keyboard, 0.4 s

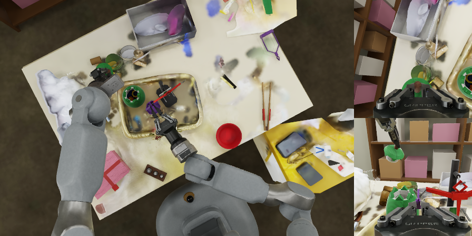R -95 1117 113, -56 26 79, 82 1 58, 9. L -244 1026 229, -6 85 52, 58 46 -68, 13. Camera 1263, 0 100 6, 100 0 0

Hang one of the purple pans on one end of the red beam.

R> d3 f9 w2 x9 L> x13
